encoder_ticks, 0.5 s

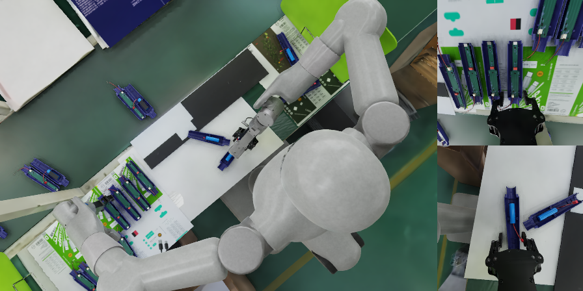R joints 79 33 -127 -118 53 32 3, 202 11 31, -6 44 -89, 98 21 4, 48. L joints -84 62 128 -52 91 -54 30, 356 557 36, -3 -10 -99, -8 99 -9, 49. Camera 187 141 1274, 5 -4 -100, -64 -77 0
2949,2425,609,703,2650,2408,2079,48,1088,2756,3507,1460,3081,1429,2384,49

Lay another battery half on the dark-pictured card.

2947,2423,606,709,2641,2398,2087,0,1087,2757,3507,1460,3081,1429,2383,50
